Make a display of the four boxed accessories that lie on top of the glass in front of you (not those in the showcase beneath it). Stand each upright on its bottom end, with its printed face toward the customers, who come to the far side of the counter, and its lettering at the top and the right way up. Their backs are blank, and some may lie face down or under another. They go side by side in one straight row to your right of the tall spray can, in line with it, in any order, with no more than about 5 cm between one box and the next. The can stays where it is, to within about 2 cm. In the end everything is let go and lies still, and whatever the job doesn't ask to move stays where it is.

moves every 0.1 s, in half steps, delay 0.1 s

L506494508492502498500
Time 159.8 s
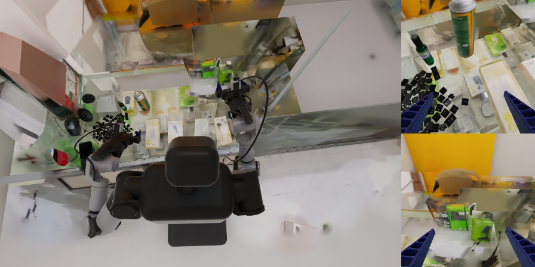C572 R536730400479523595598499522104e559756288 L406767344516558580598503478103e391739229

L510486515484504494500
L524480525470504494500
L534484530458500494500
L555508521456492503500
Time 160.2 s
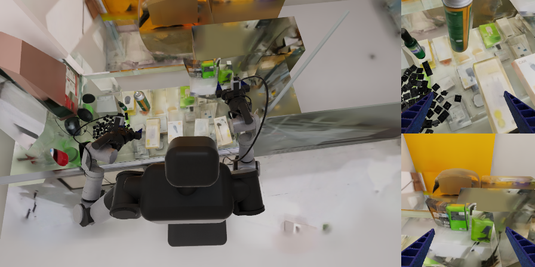C572 R536730400479523595598499522104e559756288 L411765348521574564597492478103e383736246

L567540506453484509500
L577560490458480513500
L571568484466476518500
L557554484477484513500e523494590
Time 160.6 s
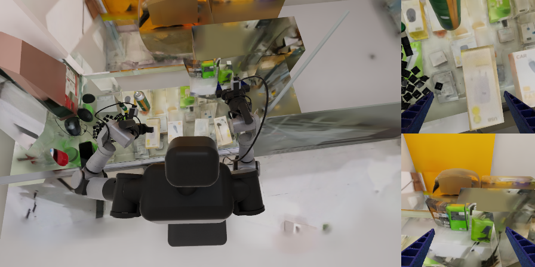C572 R536730400479523595598499522104e559756288 L424777346504591540600497498103e380732274

L538534492484492508500e509478561
L512516497492496506500
L504504499
hold
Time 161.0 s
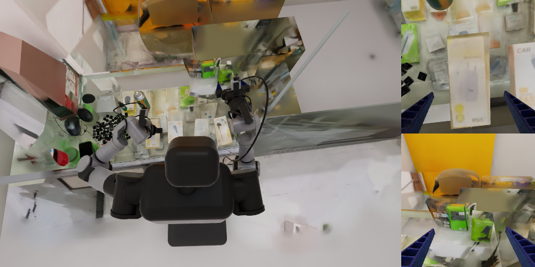C572 R536730400479523595598499522104e559756288 L429781345499594534600500502103e383732284

hold
L502512503
L502524506
L500548507e493492500
L499564510496500501500e494492499
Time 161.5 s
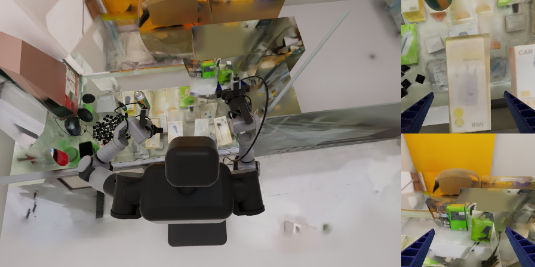C572 R536730400479523595598499522104e559756288 L430786346500594535600499502103e383733284

L497566509
L500560512
L499546506
L498532501
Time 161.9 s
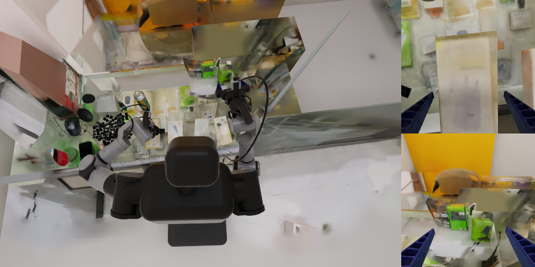C572 R536730400479523595598499522104e559756288 L429797349499594533600500502103e384734283

L500516500500500500460
L501506497500500500460
L499502498500500500471
L499502498500500500486
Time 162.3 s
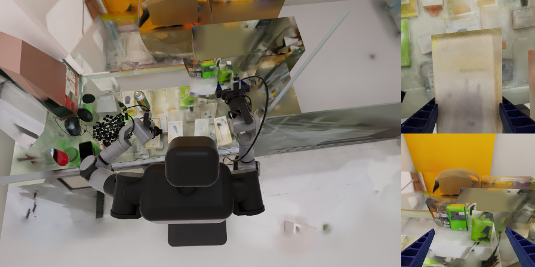C572 R536730400479523595598499522104e559756288 L429799349499594533600500502073e384735283

L502502499500500500487
L502502499500500500487
L501502497500500500487
L501502497
L501502497
L501500497
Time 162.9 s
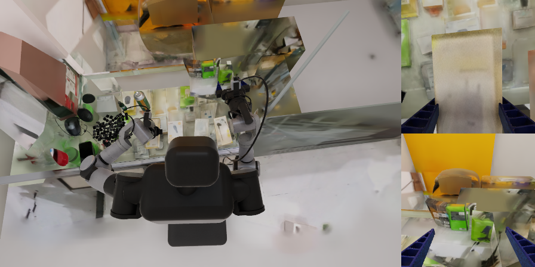C572 R536730400479523595598499522104e560756287 L429799349499594533600500502073e384734283

L499500498
R495506496502500499500 L500492500
R490514492504498495500 L502484499
R476530485508494490500e527508461 L503462505499500498490
R467542479510494486500e531510446 L505444511
R451566465512492478500 L525436524493492490490
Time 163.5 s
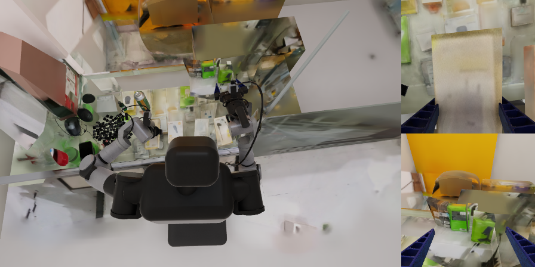C572 R533735397479519596597491523104e561758279 L429794348499595531600500503073e385733286

R438576457515490476500 L546438530486486483490
R427590447515486476500 L569444546476478475490e539466589
R423596441516484473500e502504408 L583452550466474470490e554458601
R427584429506476480500e546488436 L595454560466466470490
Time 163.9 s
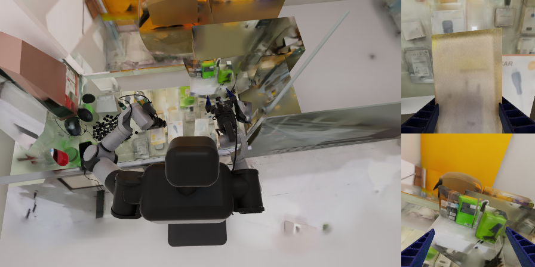C572 R519750388474510596591468528104e564759264 L443783354514598513597484518073e393729300

R428568420493464486500 L605460558465460468490
R439534415486456493500 L616464556465452468490
R443518410480448499500e632432526 L620466555465446468490e580468560
R452508419482450502500 L616468548467450472490e574462550
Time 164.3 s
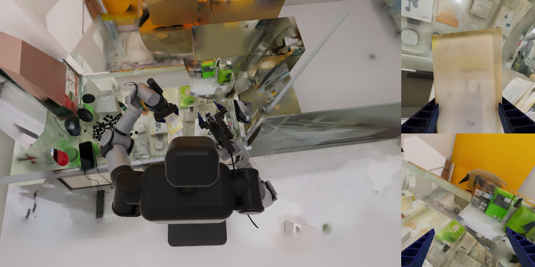C572 R506761370445521581575469558104e581751260 L468776364536593495579472555073e410725315

R457504428485456503500 L600474547468454478490
R469504449489468502500 L573482531475470483490
R481502467496480501500 L546486522483480489490
R491504487497490499500 L520490513492490496490
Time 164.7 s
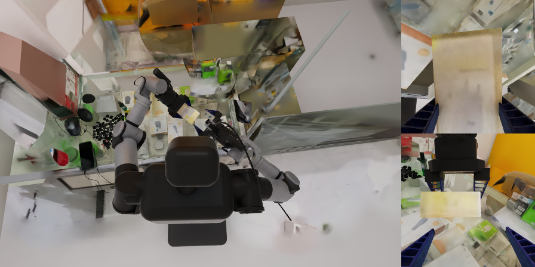C572 R499761358427525564559476577104e597738267 L484773371549587488559477577073e422720321

R498502497 L509492506
L501494504
L502494503
L502494503
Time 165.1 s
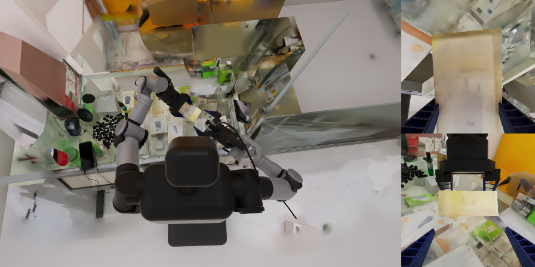C572 R499761358426526563558476578104e599736269 L484773371549586488558478578073e424719322

L502494503
L501496502
hold
hold
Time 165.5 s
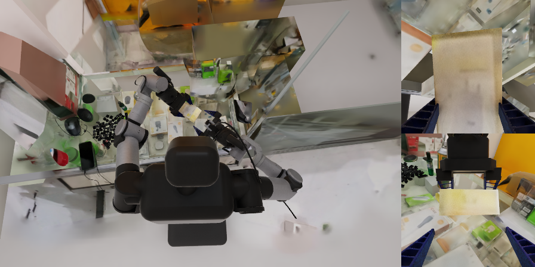C572 R499761358426526563558476578104e598737270 L485773371550586488558477578073e424719322

R490504507
R481508515
R468516531498502501500
R457520540
R453520541
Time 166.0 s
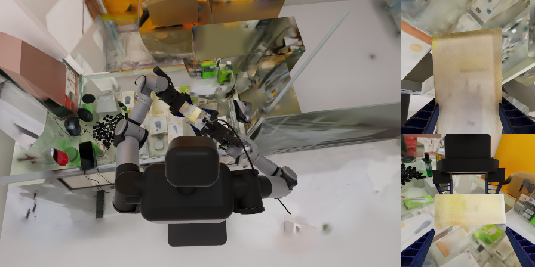C572 R492764363426526563559478578104e593741274 L485773371550586488558477578073e424719322

R455518541
R468514531
R480510520
R491508508500500500460
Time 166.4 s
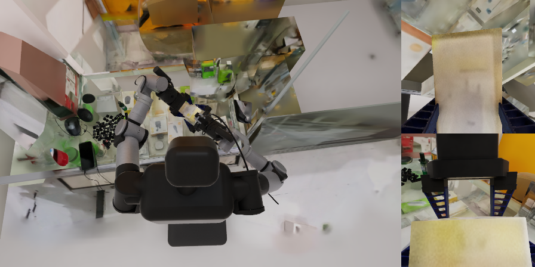C572 R485766370426526563559478578104e586746280 L485773371550586488558477578073e424719322

R497504502500500500460
R500502500500500500470
R500502500500500500481
R500502500500500500481
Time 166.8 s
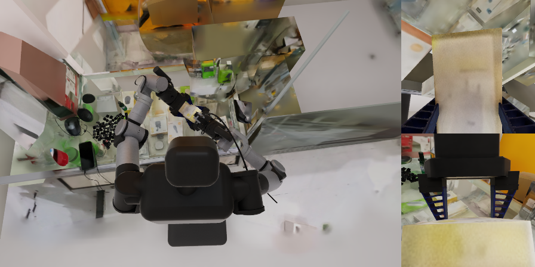C572 R485766370426525563559477578079e585746281 L484773371549586488558477578073e424719322

R500502500500500500481
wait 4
L500500500500500500531
L500500500500500500531
L500500500500500500521
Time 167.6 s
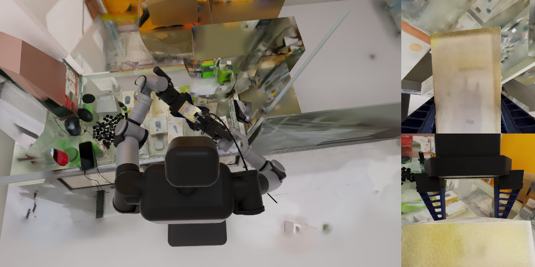C572 R485767370426525563559477578079e585747281 L485772371550586488558477578099e424719322

hold
hold
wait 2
L491488501
L485476503
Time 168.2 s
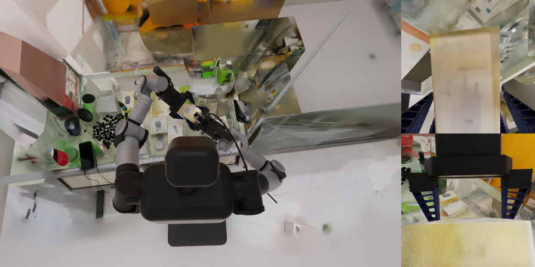C572 R485767370426525563559477578079e585746281 L484772371550586488558477578102e423717322

R504500502 L469450508
R505500504497502499490 L459430508503502501500
R531500518483508497490 L457438504509508506500
R553496532471512495490 L462456494514514510500e461466499
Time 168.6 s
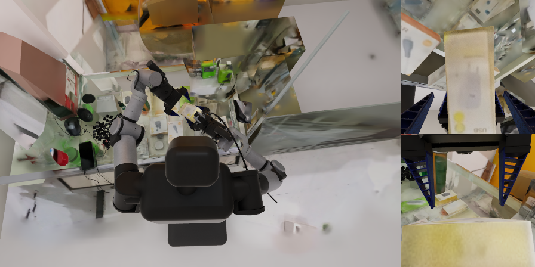C572 R487768371428530563560483578079e587744283 L477760372548587489560476576102e419713323

R586490554458522494490 L472490480517522515500e458480494
R608492565447528492490 L477518472522528522500
R614490571449536488490 L487532463523532523500
R610490569451544484490 L485536462521534525500
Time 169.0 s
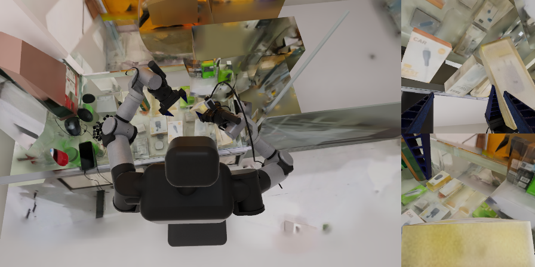C572 R508768382443557560575506566079e590734295 L472761368534594495576475560102e412710322

R591494555460550479490 L485540455521536525500e466494489
R581492550468556473490 L481544450521534525500e460490486
R559500535474554472490 L478552441525536527500
R555504533479554468490 L479558435526538526500
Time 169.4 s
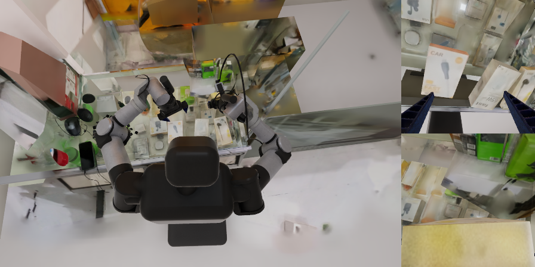C572 R525768392479580557596504529080e583726310 L468770359516598506592483535102e406711319

R537516531485540477490 L478560431524536525500
R526526533492528484490 L481558431522536526500
R518534524494516492490 L485546445514528522500e491494497
R505534518498506497490 L487534456508520516500e495484503
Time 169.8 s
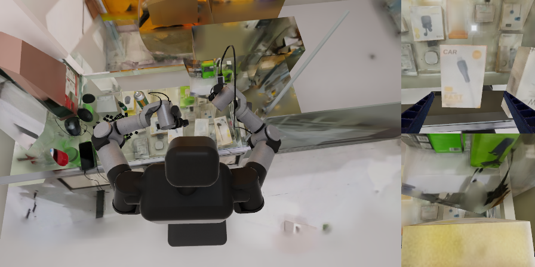C572 R531772397502585552599493508080e573723318 L465781346502598519599496510102e402714316

R503526512 L491516482507510510500
R501518504 L496506491
R503512501
R502510499
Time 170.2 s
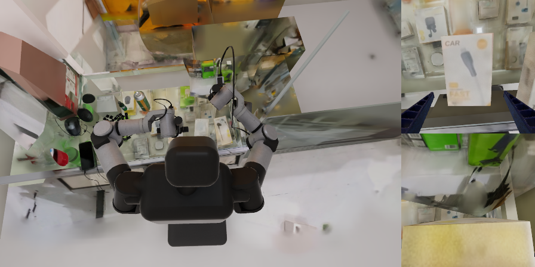C572 R531776399503585552600493507080e571724319 L464783344499598522600500506102e402712316

R502506499 Le498484504
R502506499 Le498484504
R502506499
R502506499
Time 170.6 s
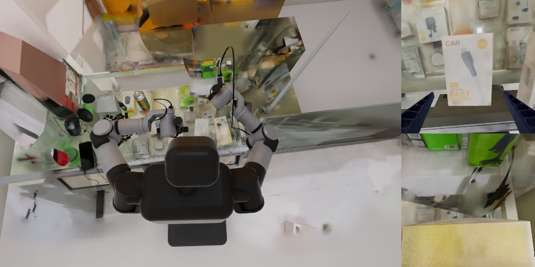C572 R531776399503585553600493507080e571724319 L463783344498598522600500506102e402710317

R502506499
R502506499
R502506499
R501506497
R501506497
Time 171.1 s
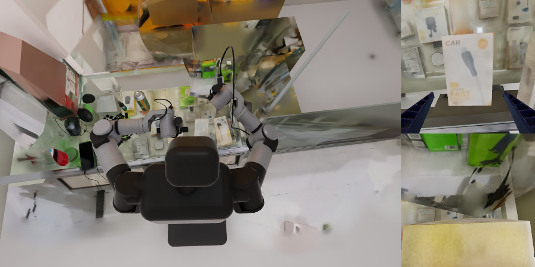C572 R531776399503585553600493507080e571724319 L463783344499598522600500506102e402710317

R502506496
R502506496
R501506497497500499514 L500504500
R501506497497500499512 L500508500
R502502496499500498509 L501518502
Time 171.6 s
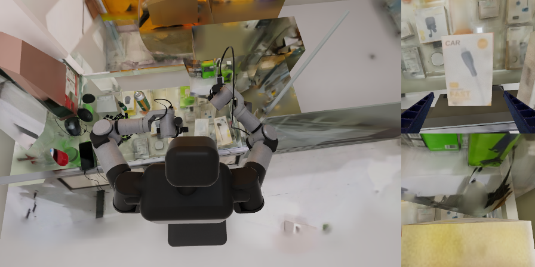C572 R531777399503585552599493507089e571724319 L463783344499598522600500506102e402711317

R502494499 L499526503
R501476490 L499538503
R500456478 L498546504
R496434469 L498554504
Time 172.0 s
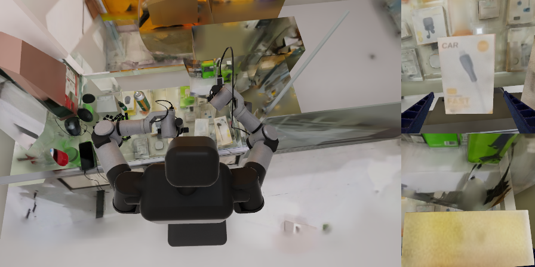C572 R531773396504586551599492507090e572723319 L464790345499597522600500506102e402714316

R496420462 L497558507
R496434472504500502500e525462505 L497546502
R496454483e525462505 L496532501
R500478493 L498516501500500500460
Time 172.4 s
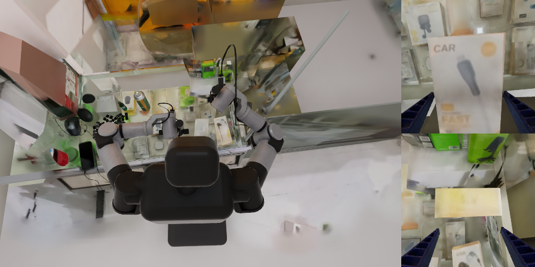C572 R531761389503585552600493506090e576718319 L464799346499598522600500506102e403717315

R497490499 L498508501500500500460
L500504500500500500471
L499504498498500501477
L499502498498500501477
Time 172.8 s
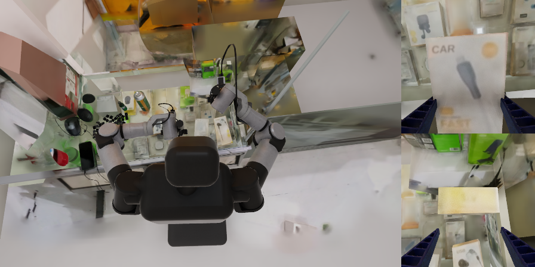C572 R531760389503585552599493507090e577717319 L463799346499597522600500506083e403718315

L499502498500500500477
hold
hold
hold
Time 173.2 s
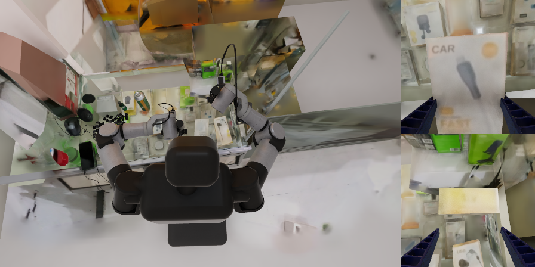C572 R531760389503585553600493507090e577716319 L464799346499597522600500506083e403718315

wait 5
R495496496499496506513 L499494498
R488490493499494510513 L499484498
R475478488498488518508 L501460502501502497490
R460470479494482528500e533480488 L506438508501504494490
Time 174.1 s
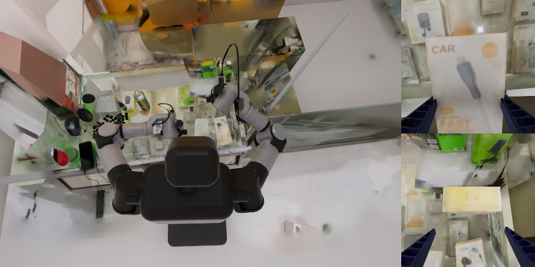C572 R527758387494586551599500512102e579716318 L463796345499598521600500505083e401716314

R451456477494478538500e538480482 L513412520504514481490
R445448471491474542500 L520396530505522468490
R439444469490472547500 L528380542508530454490
R436444468487472549500 L535372549508536442490e435478452
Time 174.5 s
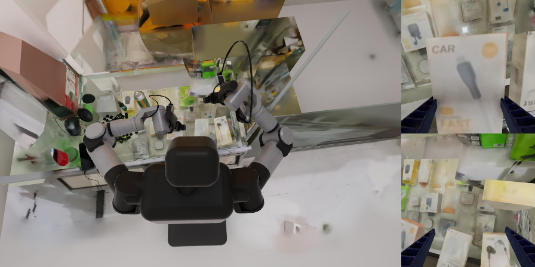C572 R515748380458582539590532530102e584715315 L468776349525595520597477488083e393709311

R440448470490470550500 L530372550507538438490e451500455
R441452469494468549500 L529374551506536436490
R451466470499468549500 L521394543509536437490
R456474474505466552500 L516414535513536436490
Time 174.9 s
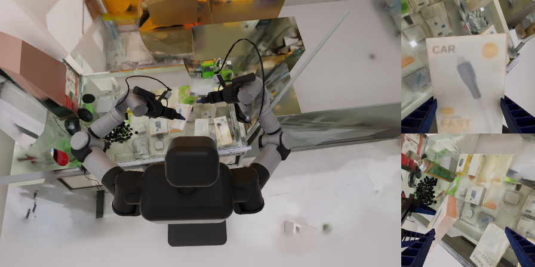C572 R502738372424562520563561548102e583722312 L475751357569571509568439458083e386710305

R462482475511466553500 L509442518515536440490
R464484474514466553500 L505460511520534439490
R467488476512468552500 L503472505517530443490
R471490478509470547500 L501474504515528447490
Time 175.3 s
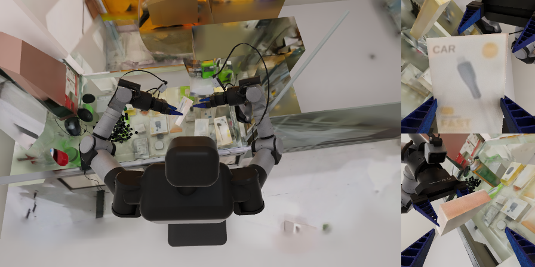C572 R493734366404526500520572567102e577732310 L477741358594534492521427435083e392721305

R478494485505480533500 L501480504511518462490
R486494493504490521500 L500486507506510477490
R496496498502496511500 L499490503503506491490
L501494504
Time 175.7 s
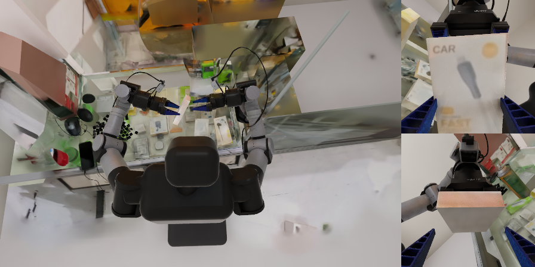C572 R490733363401510491500571570102e571736311 L478739358597516483500428430083e399726308

L499494503
L498496501
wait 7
R489502498
R479504497501502502500
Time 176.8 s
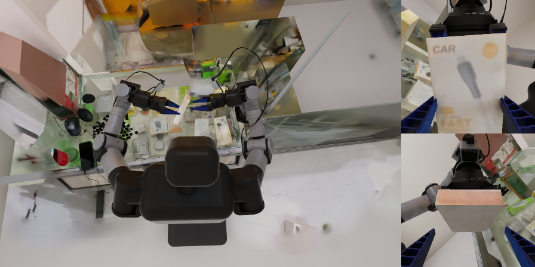C572 R490733364401509491500571570102e570736311 L478738358597516483500428430083e399726309

R460508493
R447512492498502501500
R443508490
R447508492
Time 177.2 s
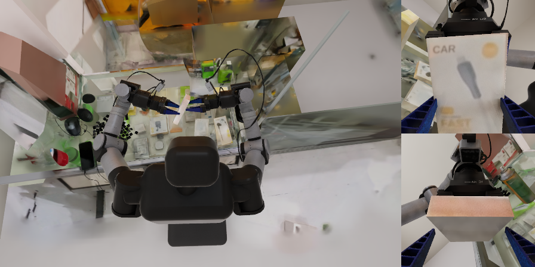C572 R480734363401508492500571570102e566739310 L478738358597516483500428430083e399726309

R461506495
R473502496
R487500499500500500460
R494502499500500500460
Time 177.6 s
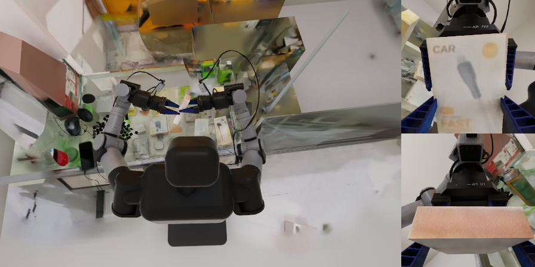C572 R474735362401508492500571570091e564740310 L478738358597516483500428430083e399726309

R498502501498500501469
R498500501500500500469
R497500499500500500469
hold
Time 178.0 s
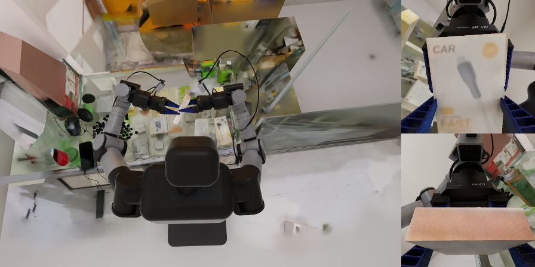C572 R474735362401508492500571570091e563740310 L477738358597516483500428430083e399725309

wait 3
L501500502500500500520
L501500502500500500520
L500500500500500500515
hold
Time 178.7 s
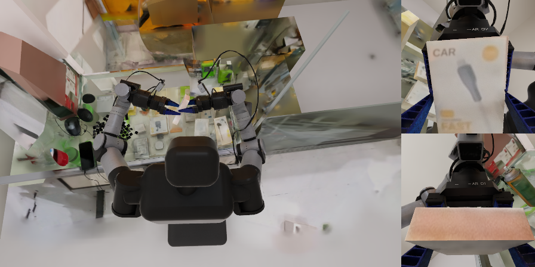C572 R474735362401508492500571570091e563740310 L478738358597516483500429430102e399725309

hold
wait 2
L487500502
L472496504
R503504505501502497490 L444490510499496503500
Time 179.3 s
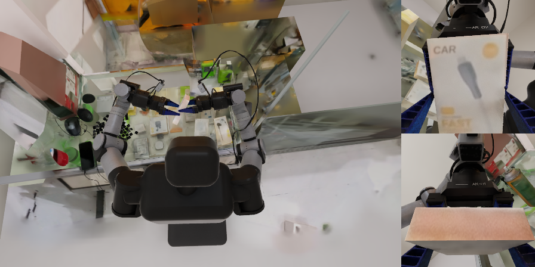C572 R474735362401508492500571570092e563740310 L475738358597516483500428430102e398724308

R504508507499506496490 L425484513501494504500
R507526522503516486490 L424486512499486517500
R511546536506524477490 L432488509500476529500
R516564549507536467490 L448494498500466540500
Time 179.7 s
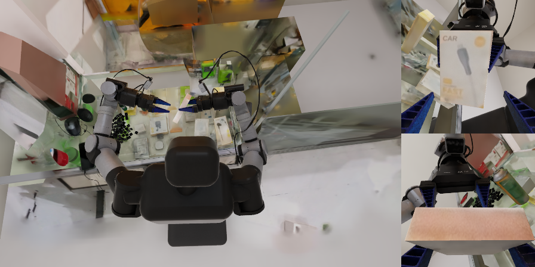C572 R476740367402518504515569571092e566741308 L460735361596528494517429432102e389718303

R520578559510544460490 L462500489499458549500
R525576556513546458490 L471498481500460550500
R530570552513548458490 L473498482500462548500
R537558545513550458490 L476498485501466542500
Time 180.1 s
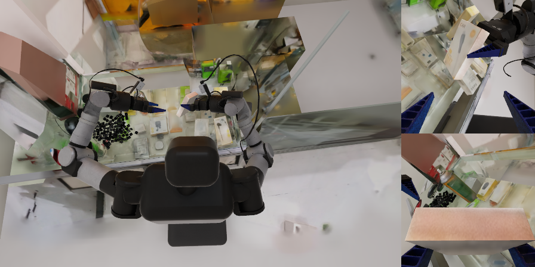C572 R482757381420545540560552560092e571742304 L451735361577560522561441447102e375704290

R541548540515550457490 L478500485499468539500
R543542536515550457490 L481500486501468538500
R542542535516550458490 L482496488503470537500
R539542534515546461490e427526502 L480496487503470537500
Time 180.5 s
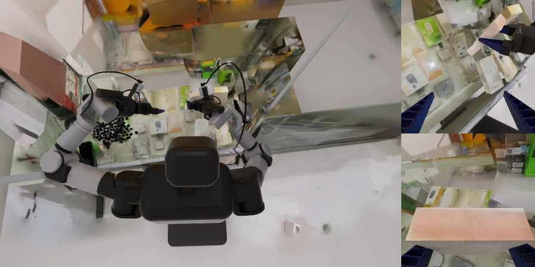C572 R494767392461559571592522532092e566745303 L445736359549578539587462468102e371691285

R535546532512544463490e424520505 L478496488503466537500
R523550528507532474490 L476494489504464538500
R511550524503518483490 L479494490502464539500
R508544519502510492490 L486494493502472532500
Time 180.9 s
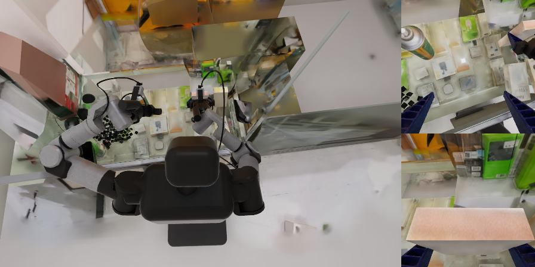C572 R500776398492558581600501509092e555748304 L439735357512587548599489495102e375686292

R500536512 L489494495504480524500
R499526506e508496504 L493496497502490513500
R500520500e512494507
R500510500 Le498480494
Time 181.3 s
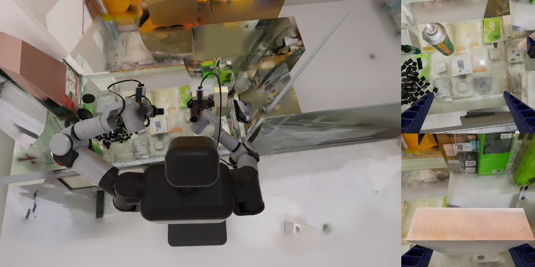C572 R501782400494558581600501507092e554748304 L437735356498587550600500504102e381685300

R497506499 Le497478492
R497504499
R500504500
R499504498
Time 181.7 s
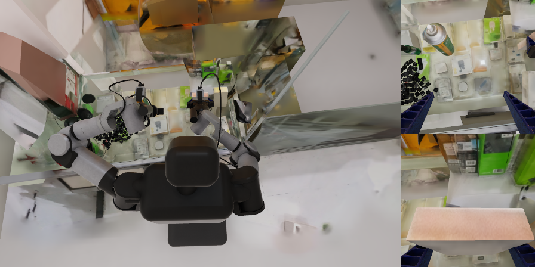C572 R500782400494558582600501507092e555747305 L437735356498587550600500504102e380683300

R501504497
hold
hold
hold
hold
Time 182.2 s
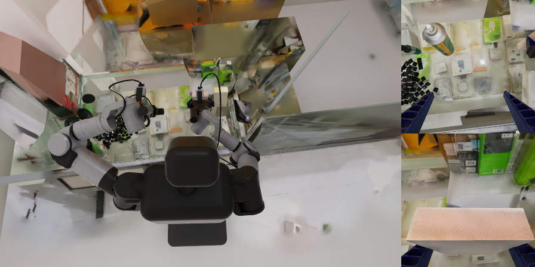C572 R500782400494558582600500507092e555747305 L437735356498587550600500504102e380683300

hold
R499502498500500500514
R499502498500500500512
R500502500500500500510
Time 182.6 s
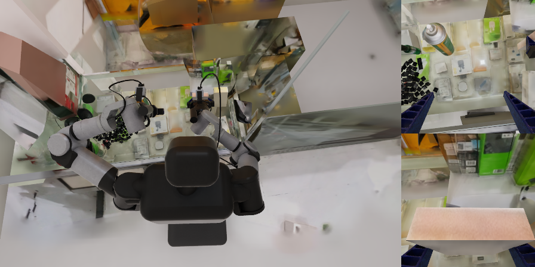C572 R500783400494558581600500508101e555747305 L437735356498587550600500504102e380683299

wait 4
R500498500
hold
R500488486
R503478472
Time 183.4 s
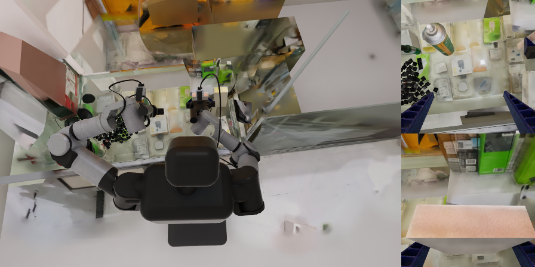C572 R500782399494558581600500508102e556748304 L437735356498587550600500504102e380683299

R506470448497498502500
R510468431492496503500e536502486
R512484416479490509500e547500481
R514502405468484516500
